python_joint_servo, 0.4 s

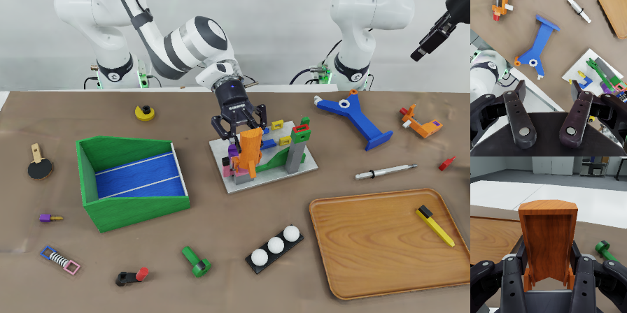R joints -5 4 52 -132 -130 138 143, 502 19 193, 92 29 -26, 30 -95 0, 50. L joints -17 -35 16 -125 -7 84 -52, 333 421 341, -12 -28 -95, 80 -59 7, 64. Camera 1030 -45 896, -58 3 -82, 2 100 2
right.servo_j([-0.083, 0.068, 0.900, -2.307, -2.268, 2.404, 2.496])
right.gripper.move(0.050)
left.servo_j([-0.298, -0.619, 0.273, -2.176, -0.125, 1.465, -0.899])
left.gripper.move(0.064)

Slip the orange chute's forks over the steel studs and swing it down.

right.servo_j([-0.076, 0.101, 0.900, -2.316, -2.283, 2.368, 2.511])
right.gripper.move(0.010)
left.gripper.move(0.065)
